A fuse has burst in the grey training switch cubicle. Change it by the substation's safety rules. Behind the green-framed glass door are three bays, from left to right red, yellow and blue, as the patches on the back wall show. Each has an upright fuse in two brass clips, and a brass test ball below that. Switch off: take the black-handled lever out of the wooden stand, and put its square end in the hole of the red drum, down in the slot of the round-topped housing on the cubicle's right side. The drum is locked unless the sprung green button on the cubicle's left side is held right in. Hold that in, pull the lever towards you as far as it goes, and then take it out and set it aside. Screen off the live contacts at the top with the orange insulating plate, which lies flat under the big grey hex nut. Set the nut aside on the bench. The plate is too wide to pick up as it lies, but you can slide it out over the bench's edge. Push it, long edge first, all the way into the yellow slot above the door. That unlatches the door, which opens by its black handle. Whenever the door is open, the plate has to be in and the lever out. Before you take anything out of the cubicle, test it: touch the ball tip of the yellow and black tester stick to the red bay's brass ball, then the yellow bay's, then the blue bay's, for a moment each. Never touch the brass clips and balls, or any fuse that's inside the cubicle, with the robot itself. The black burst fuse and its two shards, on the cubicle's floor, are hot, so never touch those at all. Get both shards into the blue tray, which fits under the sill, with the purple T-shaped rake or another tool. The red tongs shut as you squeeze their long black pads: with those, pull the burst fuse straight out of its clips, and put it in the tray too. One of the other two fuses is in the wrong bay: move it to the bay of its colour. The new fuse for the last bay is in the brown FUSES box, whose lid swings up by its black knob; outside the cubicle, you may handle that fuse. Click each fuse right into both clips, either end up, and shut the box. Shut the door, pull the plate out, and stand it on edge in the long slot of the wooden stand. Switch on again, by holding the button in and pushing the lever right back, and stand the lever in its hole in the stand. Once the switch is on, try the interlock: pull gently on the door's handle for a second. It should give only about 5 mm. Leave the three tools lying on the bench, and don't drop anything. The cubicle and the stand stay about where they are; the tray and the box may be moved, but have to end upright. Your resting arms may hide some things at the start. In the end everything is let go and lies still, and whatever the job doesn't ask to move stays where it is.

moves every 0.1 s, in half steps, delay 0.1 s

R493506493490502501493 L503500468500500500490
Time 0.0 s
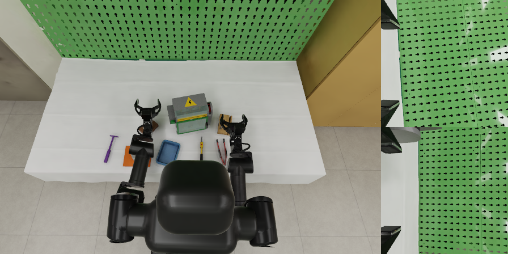C565 R563764398501502600600501499105e559765256 L442760421496488599599510506105e434762280

R489512485480504502493 L506498435500500500490
R477516475467508502481e516500491 L510504394500500500476e451514404
R472522466457510503485e512500505 L513508370499500501481e440506385
R462516461452508503474 L532516361494504503468
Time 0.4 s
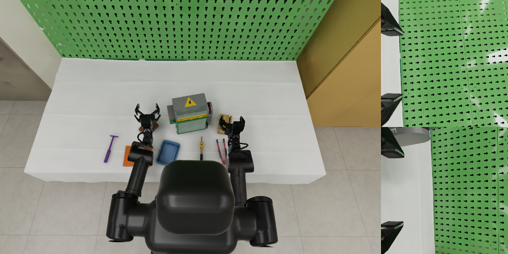C565 R561769394506522597600502493091e560765256 L443758407494486599599509507086e430763268

R464516463447510504481 L540518362492504500477
R462506470453510505475e503490572 L567524380485504495461
R467504476459510505484 L593532400476504492472e495490429
R480504483470506503484 L620534433471504489460e510500472
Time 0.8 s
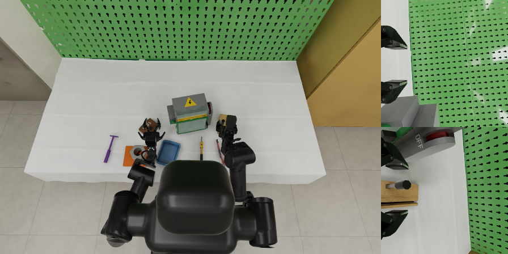C565 R553775385513558581599500484062e560763265 L453762383495494600600508505045e426763247

R486502491477504502491 L631534460471508489473
R493502495487502501495 L613520479477508489472
R498496504 L587512489481504490484
Re523498501 L545502497492502494494e506504524
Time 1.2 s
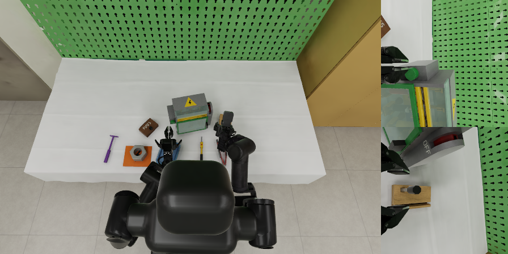C565 R551775383514568572598499482050e560761273 L475769375499515599600502501003e431764245

Re521498503 L518494500e486500520
L500496503
hold
hold
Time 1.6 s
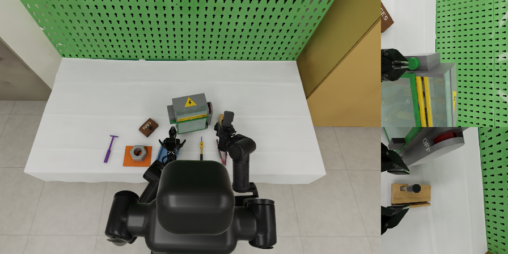C565 R551776383514568572598499482050e562761274 L479769375500517599600500500000e432765248

hold
hold
hold
hold
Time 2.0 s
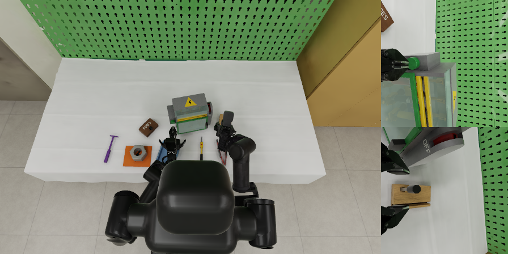C565 R551775383514568572598499482050e563761274 L479769375500517599600500500000e432765248

hold
hold
R501516516500502500494
R504532531500502500494
R506542537500502500489
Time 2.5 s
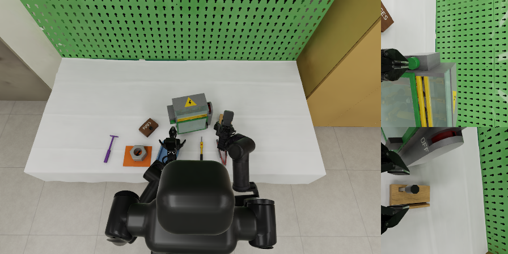C565 R551777386514568572598499481047e564761275 L479769375500517599600500500000e431765248

R508542541500504500492e543486524 Le475496520
R505540539499502499489e544484528 Le469496522
R508538536497500497493
R503520521500500500495
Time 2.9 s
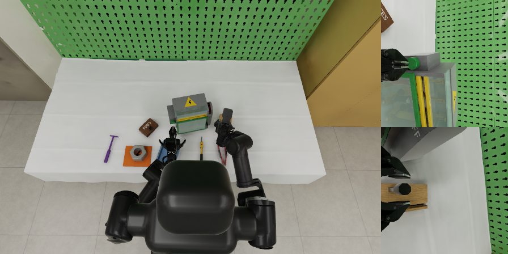C565 R552786394516569571598499479035e570759278 L479769375500517599600500500000e428764250

R501506507
R500500500500500500475
R500502500500500500475
R500500500500500500484
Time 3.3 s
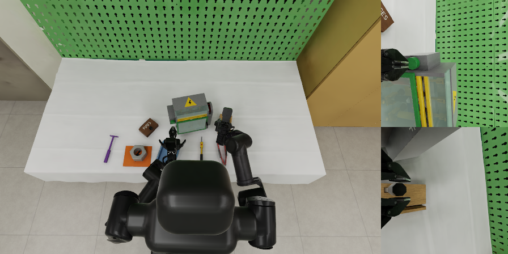C565 R553787395516568571598500479022e570758280 L479769375500517599600500500000e428764250

R500500500500500500488
R499500499500500500488
R499500499500500500488
R500478500
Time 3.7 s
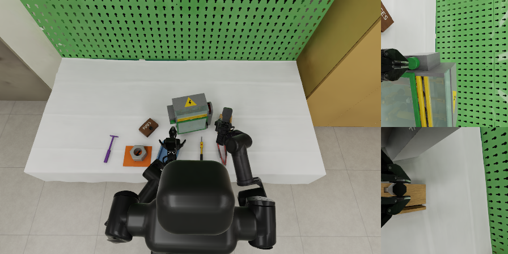C565 R553787395516568571598500479020e570758280 L479769375500517599600500500000e428764251

R500454500
R498436504e521484524 Le485496513
R500432506e527482527 Le482496516
R499426514502488496490
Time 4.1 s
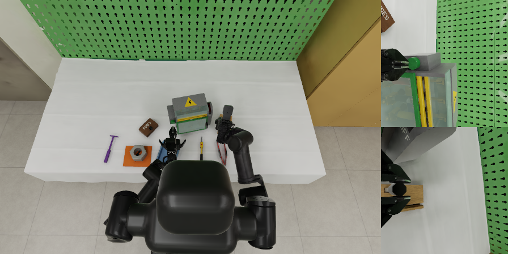C565 R553779395516569570598499479020e572756283 L479769374500517599600500500000e426764251

R493418522499476493490
R494408538498460489490
R490406549496448487490e584402591
R494398554494446484490e594372596 Le485496513
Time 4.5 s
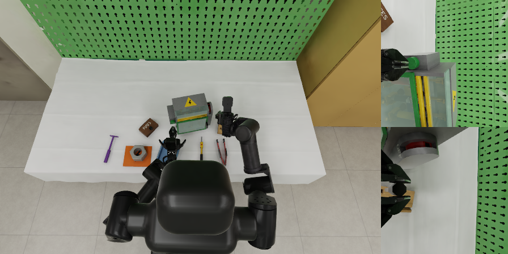C565 R549765399502571570600495503020e578746295 L479769375500517599600500500000e426764252

R497396551494444481490 Le485496513
R488378540490450482490
R486366529483458481490
R473358521480470483490e489298572
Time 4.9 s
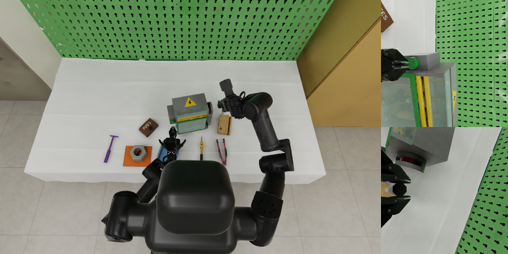C565 R545746406482579559590488543020e590718312 L479769375500517599600500500000e424763253

R476360516481482485490
R469404522490506495490 L498502518
R459446532501528504490 L497506535
R445504525503536519490 L495502539
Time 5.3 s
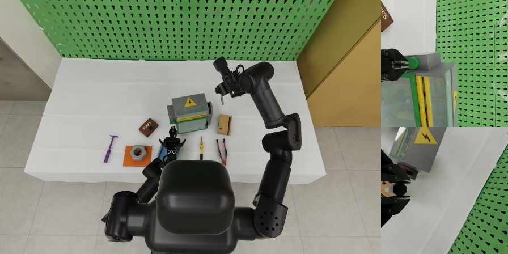C565 R539724410485585550587487548020e584690322 L479770376500517599600500500000e424763255

R446530524507542523490e481564503 L495498534e494498532
R458542516503534521490e500554494 L496496525e490496528
R474534510502524511490 L496496520
R490514507503514506490 L498496510
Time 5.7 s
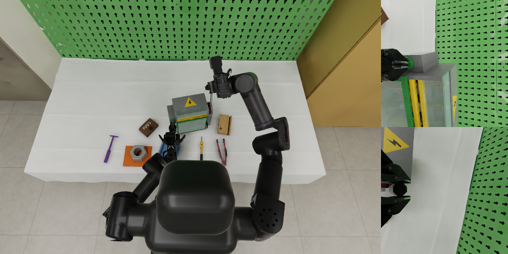C565 R530728416489580558598498521020e578698324 L478770383500517599600500500000e424763260

R490508498 L498498504
L498498504
L500498503
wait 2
L498498504
L498498504
R497504500497500500490
R494510500496498498490
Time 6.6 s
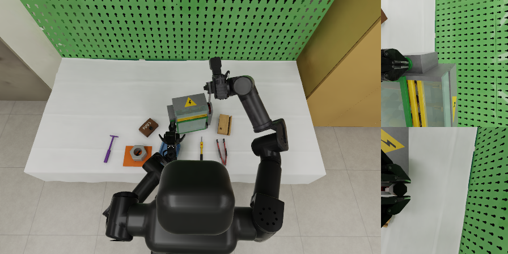C565 R529729415489581558598500519020e578700323 L478770383500517599600500500000e424763261

R494508500
R500506500
R501510499e510492499
R503514497e514494498
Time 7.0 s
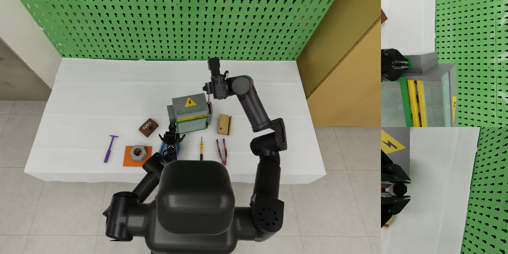C565 R527731415488581557598500520020e577700324 L478770383500517599600500500000e424763261

R500500500500500500490
hold
hold
hold
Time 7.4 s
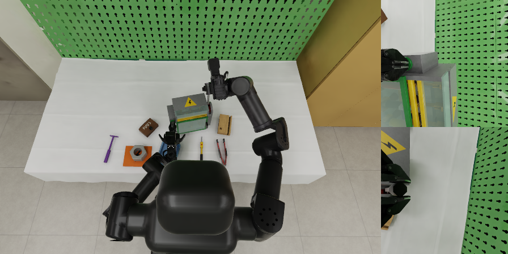C565 R527731415488581557598500520020e578699324 L478770383500517599600500500000e424763261

hold
R506498500
R510494502500500497490
R508500500
R506506500
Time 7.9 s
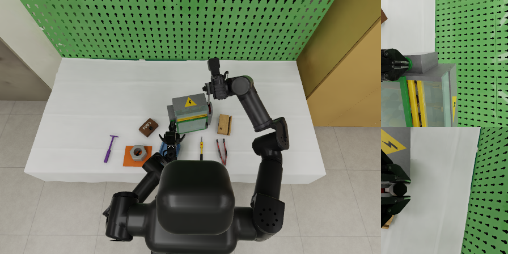C565 R527731415489582557598499521020e578699324 L478770383500517599600500500000e424763261

R504514499
R504518499
R504514499
R504514499
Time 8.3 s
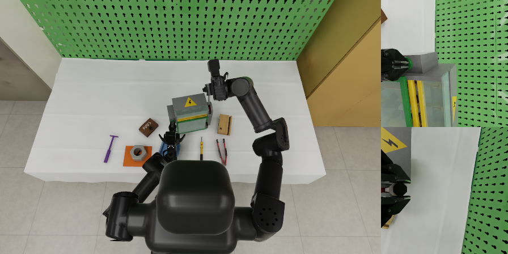C565 R528733415489582557598499521020e579700323 L478770383500517599600500500000e424763261

R503514497e510500496
R503514497e510498496
R504512499
R501510499
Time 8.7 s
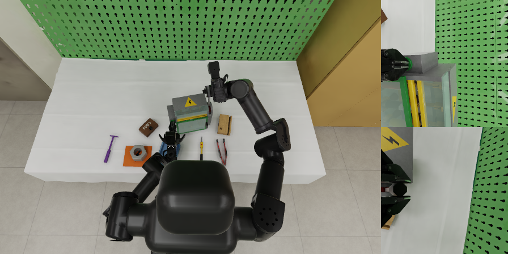C565 R528736414489582557598499520020e580701323 L478770383500517599600500500000e424763261

R504512499
R504514499
R503516497
R503514497
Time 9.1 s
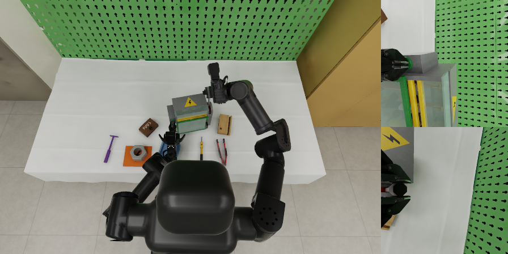C565 R528738414489581557598499520020e581702322 L478770383500517599600500500000e424763261

R504510499
R503502500
hold
hold
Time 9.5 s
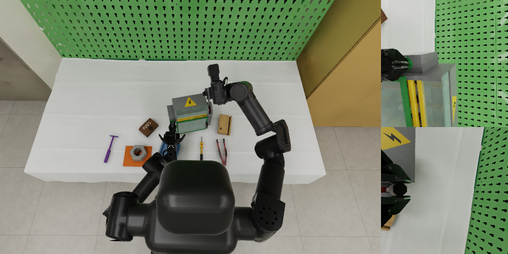C565 R528739414489582557598499520020e582704321 L478770383500517599600500500000e424763261

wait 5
R503498489510500502490
R506496476522500504490
R509502459534500507490
R510504448542500508490
R512512441546498510490
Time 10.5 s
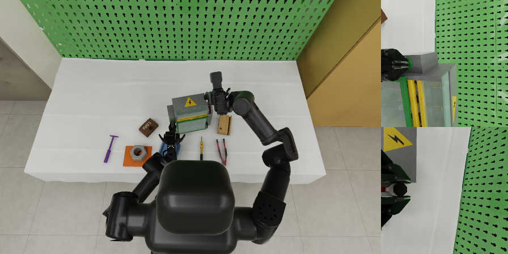C565 R529737409487568572598499519020e593713313 L478770383500517599600500500000e424763261

R512516438546498510490
R513522440543500509490
R512528441543500509490
R512534441543500509490
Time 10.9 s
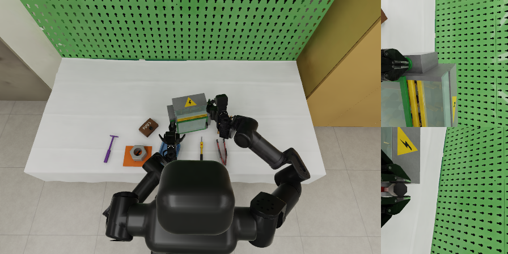C565 R532738397482533593598499519020e607729293 L478770383500517599600500500000e424763261

R512540444543500509490
R511546447542500508490
R510550451542500508490
R508554455542500508490e465564437
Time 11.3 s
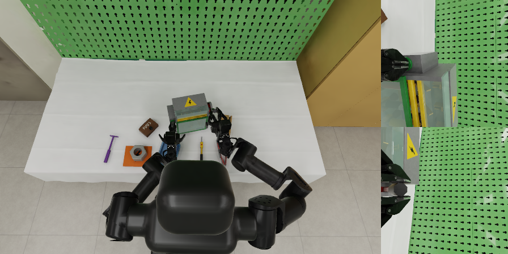C565 R534742388481502598598499519020e609737279 L478770383500517599600500500000e424763261

R508558458542500508490e446570449
R509562465541500509490
R507564472539502511490
R502558482531502507490
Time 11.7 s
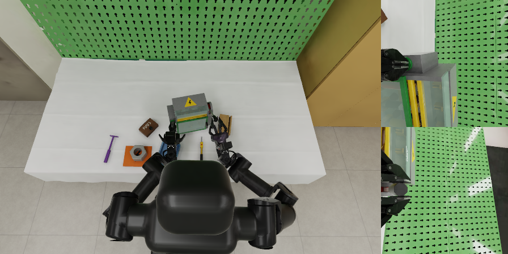C565 R535750380481467593598500520020e599749271 L478770383500517599600500500000e424763261

R501550489525502504490
R500544494521500503490
R500538497518500502490
R497526503510502499490
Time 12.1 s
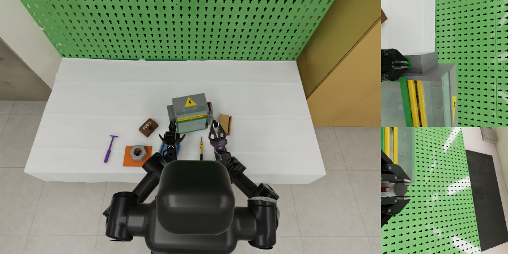C565 R536758376484448584598501520020e583757274 L478770383500517599600500500000e424763261

R498514507
R498506507
R500504506
R500502506
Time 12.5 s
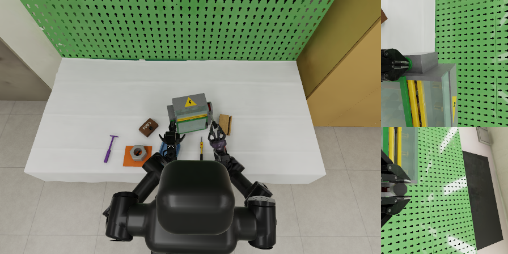C565 R536760376484445582598500519020e577758277 L478770383500517599600500500000e424763261

R500502506
R500504506
R500504506
R498506504
R500508503503500500490
R500508503
R498506504
R498504504
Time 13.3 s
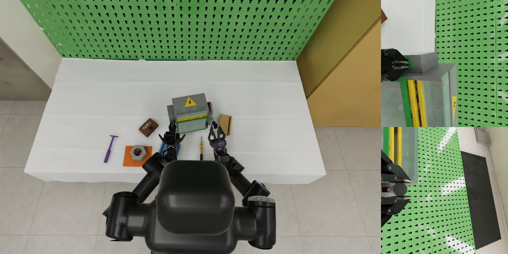C565 R536761376484444581598501520020e575758279 L478770383500517599600500500000e424763261

R498504504
R498504504
R498504504
R498504504
R498504504
R498494507489502497490 L501498477
R498484507479502495490 L504500451
R502482493483500496490 L478514428487494498514
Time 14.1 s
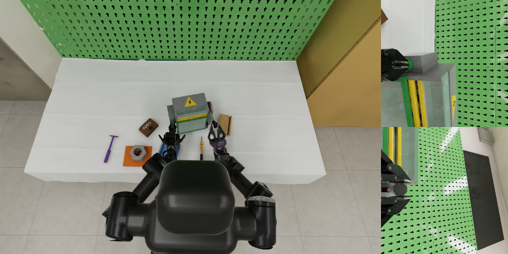C565 R536759377484448584598500519020e579757276 L478769380500516599600500500000e423763259

R504482478490498498490 L453530421475488496514
R506486468494500500490 L420534435466482493532
R508486458 L401542446459480491524
R525476450493498498490 L389538454461476492535
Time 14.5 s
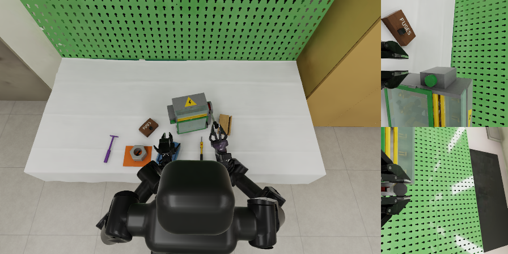C565 R537755371484454587598500519020e594753267 L465777365491540591599496511030e419761248

R544460447486500496490 L389538457462476494525
R574442471473500494490 L392538457461476492536
R589432498462500494490 L388536458459476494525
R568462525454506493490 L390534461462476494534
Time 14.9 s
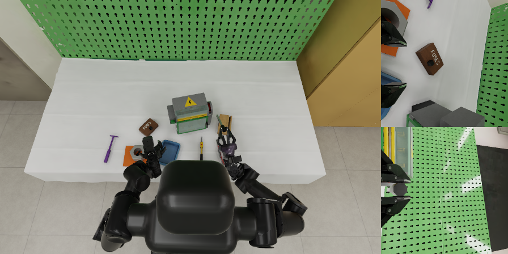C565 R548747366483469593598501518020e609744260 L447785357482563575597496526066e419760243

R533502540446512494490e548436503 L393532464465476494523
R506530551443516500490e510482523 L415526474472480496524
R495538558446518500490 L433518482480484496513e481496517
R485542562446518500490 L466508493490492498508e478494509
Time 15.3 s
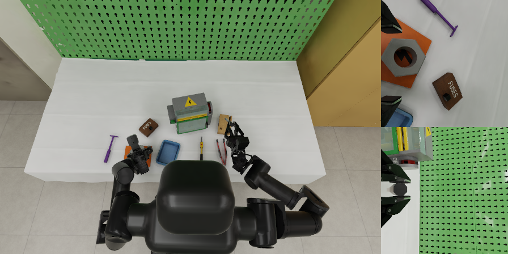C565 R556752375494511599600503506020e620731262 L430792349477580555592499540100e420761245

R487536566448518501490 L482500500
R488534570448518501490
R489536572446520500490
R489536566453518502490
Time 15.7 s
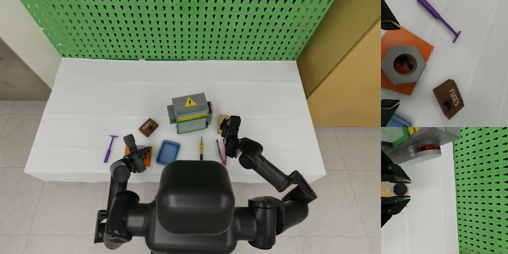C565 R555765386508552585599502490020e611736277 L427793349475582552591501542104e418761246

R488538559462514502490
R495546537479508500490
R493548519493504501490 Le487494498
R497534503e483516499 Le487494498
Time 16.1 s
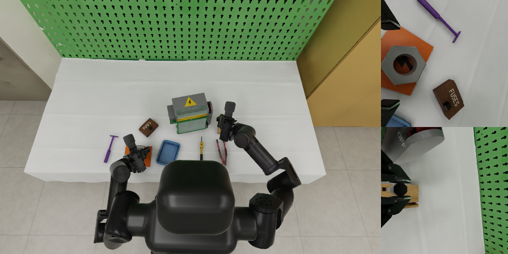C565 R553774395514569571598499481020e600737292 L426792349475582552591500542104e418760246

R496514498
L502502496
hold
hold
